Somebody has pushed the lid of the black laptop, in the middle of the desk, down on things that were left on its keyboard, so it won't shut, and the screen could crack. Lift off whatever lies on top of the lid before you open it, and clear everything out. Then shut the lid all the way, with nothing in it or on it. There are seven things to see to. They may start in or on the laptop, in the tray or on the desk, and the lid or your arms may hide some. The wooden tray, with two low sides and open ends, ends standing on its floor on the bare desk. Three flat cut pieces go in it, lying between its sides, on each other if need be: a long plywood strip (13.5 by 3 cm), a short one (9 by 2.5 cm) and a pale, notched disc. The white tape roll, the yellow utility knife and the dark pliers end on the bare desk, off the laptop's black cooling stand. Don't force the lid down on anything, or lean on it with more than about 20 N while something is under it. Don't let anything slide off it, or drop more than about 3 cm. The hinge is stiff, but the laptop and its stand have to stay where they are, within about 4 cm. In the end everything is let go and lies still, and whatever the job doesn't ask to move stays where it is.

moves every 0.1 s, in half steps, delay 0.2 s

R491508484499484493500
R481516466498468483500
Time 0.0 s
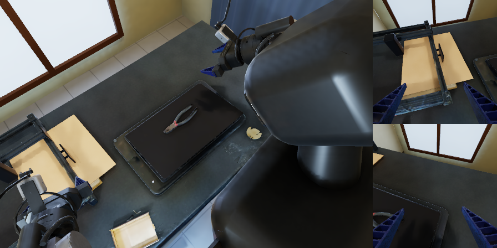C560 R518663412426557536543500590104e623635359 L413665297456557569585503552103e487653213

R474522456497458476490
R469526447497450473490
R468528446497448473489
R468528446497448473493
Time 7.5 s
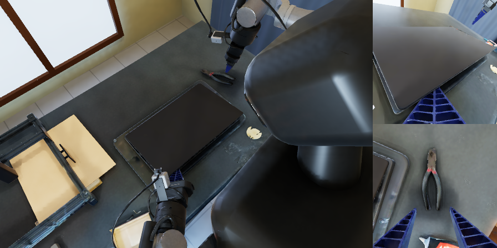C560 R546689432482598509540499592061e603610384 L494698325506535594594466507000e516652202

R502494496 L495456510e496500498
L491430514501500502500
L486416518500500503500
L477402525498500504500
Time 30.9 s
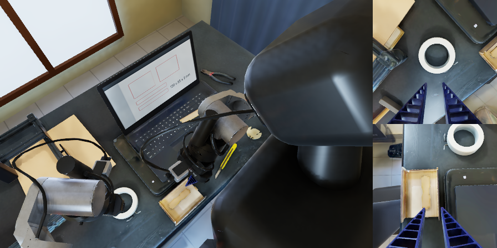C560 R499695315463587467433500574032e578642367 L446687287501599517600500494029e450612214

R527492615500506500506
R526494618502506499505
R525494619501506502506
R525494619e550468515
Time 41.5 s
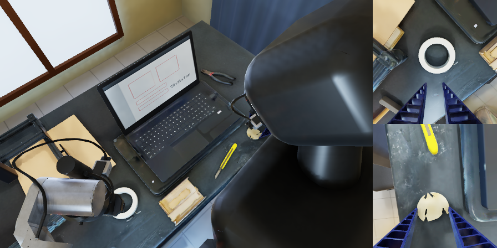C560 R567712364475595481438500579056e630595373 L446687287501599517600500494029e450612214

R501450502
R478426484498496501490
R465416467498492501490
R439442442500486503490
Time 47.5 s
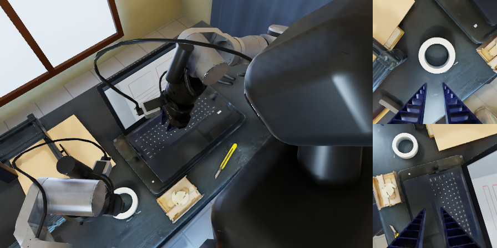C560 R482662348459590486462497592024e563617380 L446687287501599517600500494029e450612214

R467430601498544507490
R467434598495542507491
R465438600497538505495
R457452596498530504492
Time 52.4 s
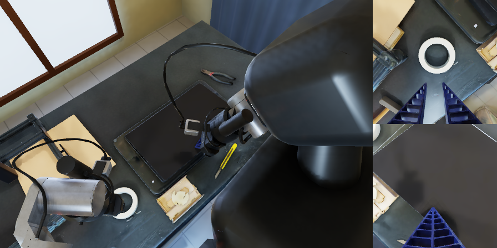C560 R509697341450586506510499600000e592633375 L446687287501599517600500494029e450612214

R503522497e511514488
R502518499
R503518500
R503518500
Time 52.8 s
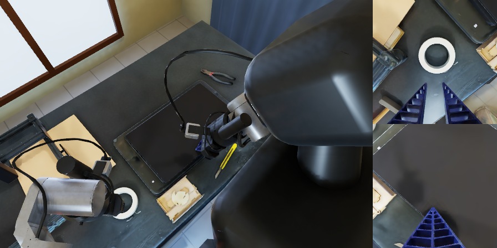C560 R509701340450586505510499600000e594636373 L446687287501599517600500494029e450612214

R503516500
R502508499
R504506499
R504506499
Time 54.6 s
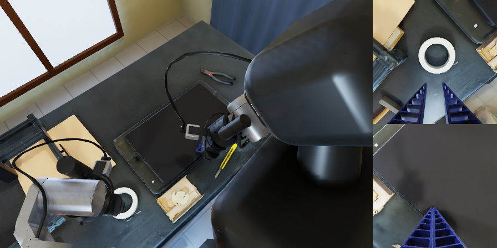C560 R509697343451587506511500599007e595632376 L446687287501599517600500494029e450612214

R483452617501514502522
R483466626500516500517
R486472632500518500525
R485472631501518502518e513470512
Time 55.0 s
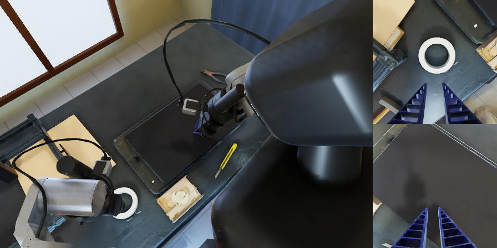C560 R507690362451587510519500598028e597623381 L446687287501599517600500494029e450612214

R486472629500520500525e505478509
R486474627500520500518
R486470629500518500525
R486472627498518501518
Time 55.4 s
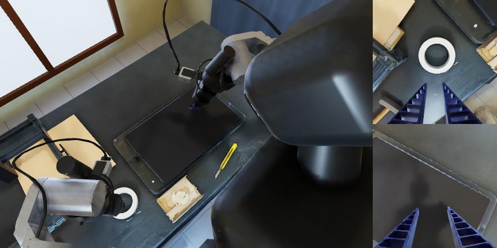C560 R504684389453587516531499595060e598616384 L446687287501599517600500494029e450612214

R485470631501520502525
R486472627500520500518
R487476600498516501518
R491480577498512501511
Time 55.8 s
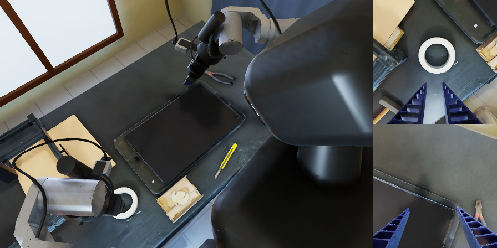C560 R501679415455587523543498590092e593613385 L446687287501599517600500494029e450612214

R495490537496506501506
R497494508
R498500494
R496498495
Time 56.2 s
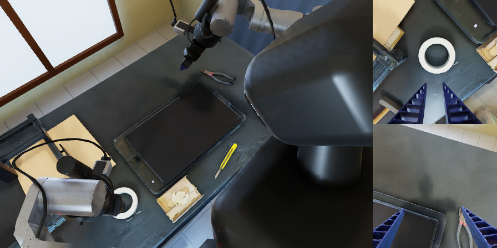C560 R500677426456587524548499588102e588611386 L446687287501599517600500494029e450612214

R499498496
R499498496
hold
hold
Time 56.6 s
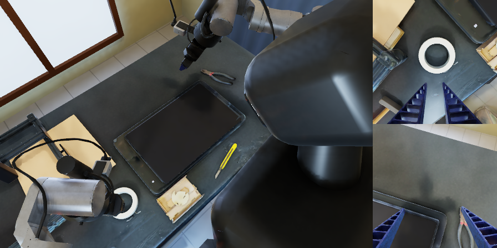C560 R500677425456587524548500588102e588611386 L446687287501599517600500494029e450612214

hold
hold
hold
hold
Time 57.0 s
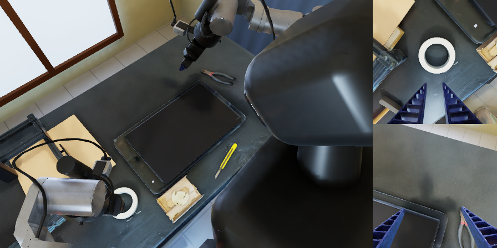C560 R500676425456587524547500588102e588611386 L446687287501599517600500494029e450612214

hold
hold
hold
hold
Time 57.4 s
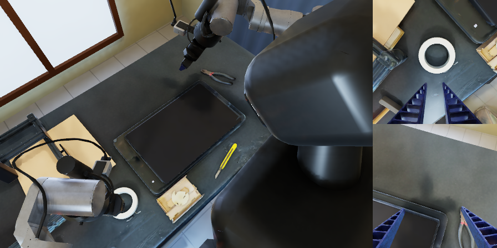C560 R500676425456587524547500588102e588611386 L446687287501599517600500494029e450612214

hold
hold
hold
hold
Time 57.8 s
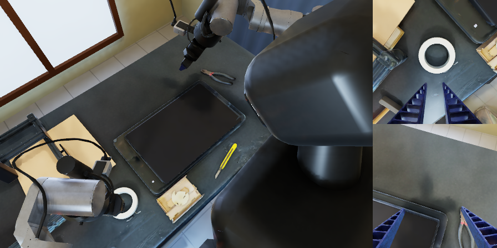C560 R500676425456587524547500588102e588611386 L446687287501599517600500494029e450612214

done
